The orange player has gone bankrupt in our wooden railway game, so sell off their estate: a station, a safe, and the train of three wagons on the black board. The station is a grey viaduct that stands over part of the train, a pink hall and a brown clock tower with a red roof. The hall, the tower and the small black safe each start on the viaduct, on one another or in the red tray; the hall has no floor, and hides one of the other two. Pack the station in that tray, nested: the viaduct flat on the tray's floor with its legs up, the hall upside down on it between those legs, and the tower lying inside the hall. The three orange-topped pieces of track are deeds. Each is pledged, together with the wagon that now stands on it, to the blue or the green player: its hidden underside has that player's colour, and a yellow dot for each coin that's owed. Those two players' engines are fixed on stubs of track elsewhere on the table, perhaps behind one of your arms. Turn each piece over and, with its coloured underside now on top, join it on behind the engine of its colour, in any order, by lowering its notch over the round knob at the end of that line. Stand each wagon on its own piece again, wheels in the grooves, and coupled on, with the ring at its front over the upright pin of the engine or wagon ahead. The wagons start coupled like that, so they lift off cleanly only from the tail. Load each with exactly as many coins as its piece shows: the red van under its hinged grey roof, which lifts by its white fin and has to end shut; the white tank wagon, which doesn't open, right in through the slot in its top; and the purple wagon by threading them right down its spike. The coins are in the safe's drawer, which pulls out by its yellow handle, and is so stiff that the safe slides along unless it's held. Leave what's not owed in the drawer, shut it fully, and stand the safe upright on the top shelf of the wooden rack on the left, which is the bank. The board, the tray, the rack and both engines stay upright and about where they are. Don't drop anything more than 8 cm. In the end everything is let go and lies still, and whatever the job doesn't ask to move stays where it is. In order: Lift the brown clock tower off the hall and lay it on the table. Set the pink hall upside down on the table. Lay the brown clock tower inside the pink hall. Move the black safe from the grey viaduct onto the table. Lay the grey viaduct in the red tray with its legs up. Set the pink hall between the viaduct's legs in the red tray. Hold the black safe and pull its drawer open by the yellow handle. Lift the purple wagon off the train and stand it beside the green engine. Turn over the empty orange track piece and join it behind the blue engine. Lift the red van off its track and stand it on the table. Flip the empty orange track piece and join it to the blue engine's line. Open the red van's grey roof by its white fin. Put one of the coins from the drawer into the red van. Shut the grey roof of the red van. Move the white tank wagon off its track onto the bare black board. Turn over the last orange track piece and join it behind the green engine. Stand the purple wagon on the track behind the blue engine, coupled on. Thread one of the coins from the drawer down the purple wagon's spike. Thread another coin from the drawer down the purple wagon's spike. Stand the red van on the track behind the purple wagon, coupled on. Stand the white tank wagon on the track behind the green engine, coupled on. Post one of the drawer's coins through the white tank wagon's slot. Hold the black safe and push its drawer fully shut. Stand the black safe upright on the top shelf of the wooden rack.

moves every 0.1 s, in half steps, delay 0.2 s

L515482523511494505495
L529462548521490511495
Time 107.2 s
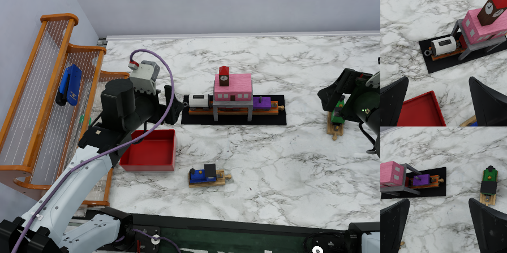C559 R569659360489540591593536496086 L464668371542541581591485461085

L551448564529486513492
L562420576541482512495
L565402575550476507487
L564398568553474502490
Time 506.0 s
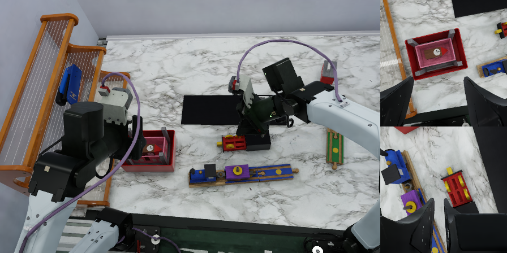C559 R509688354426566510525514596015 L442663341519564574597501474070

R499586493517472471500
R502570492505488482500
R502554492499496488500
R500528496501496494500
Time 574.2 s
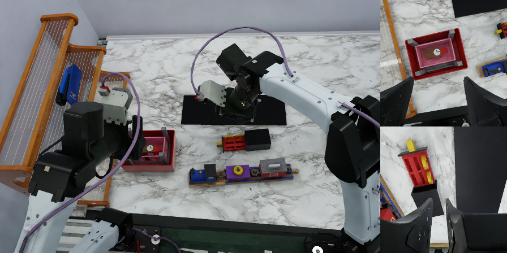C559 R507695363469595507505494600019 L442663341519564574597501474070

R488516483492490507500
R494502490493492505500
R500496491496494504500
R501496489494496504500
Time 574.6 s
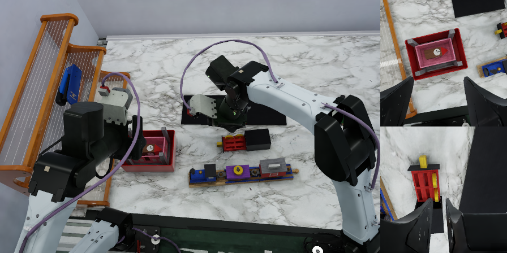C559 R505700363468595505498494600019 L442663341519564574597501474070

R500496487494496504500
R501496485492496503500
R502496483492496503500
R502496483490498502500
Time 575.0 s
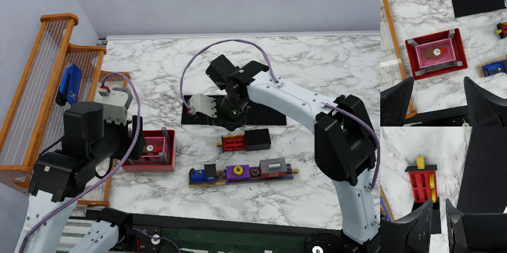C559 R505700363467594506497493600019 L442663341519564574597501474070

R502496483490498502500
R502496483490498502500
R502496483490498502500
R502496483492498503500
R502496483492498503500
R500496482492498503500
R500496482492498503500
R500496482492498503500
R497512479494496499500
R495526475495496497500
R495528475496496496500
R489530481
R486524488
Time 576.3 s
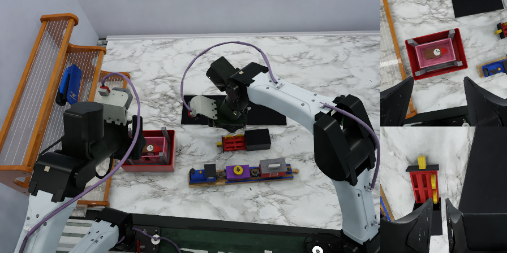C559 R506703362469595504497495600019 L442663341519564574597501474070

R488528492
R490528493
R490526493
R490522493
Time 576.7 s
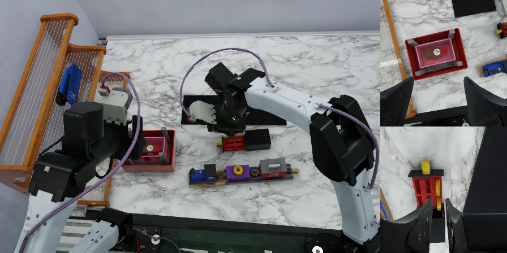C559 R505706361469595503496495600019 L442663341519564574597501474070

R491522491
R493516492
R493512492
R494506495
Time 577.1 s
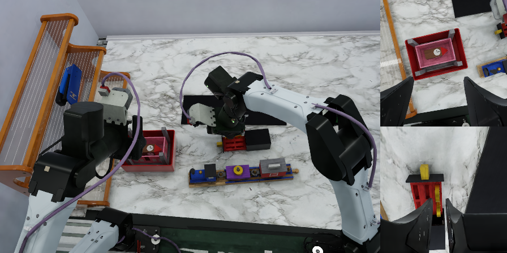C559 R504709361469595504495495600019 L442663341519564574597501474070

R496504496
R496502496
R496500496
R496498496
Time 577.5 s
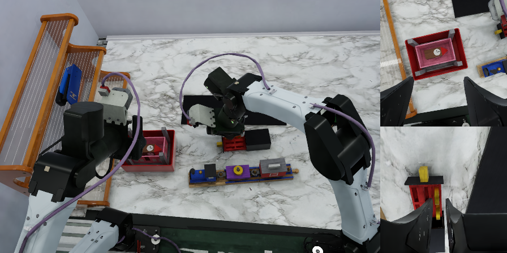C559 R504710361469595503495495600019 L442663341519564574597501474070

R496496496
R496496496
R496496496
R496496496
R496496496
R496496496
R497496496
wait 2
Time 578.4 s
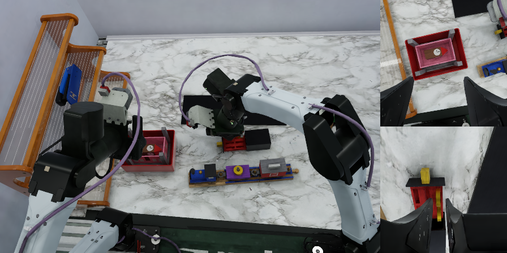C559 R503710361469595503495495600019 L442663341519564574597501474070

hold
hold
hold
hold
R499498502
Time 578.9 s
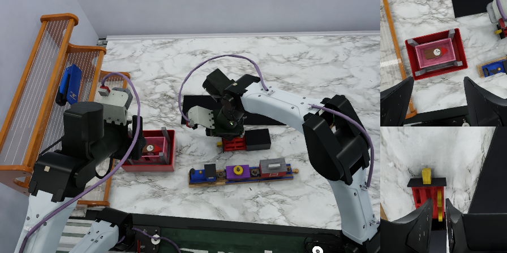C559 R503710360469595503495495600019 L442663341519564574597501474070

hold
hold
hold
R499500502501500503481
R499500502501500503481
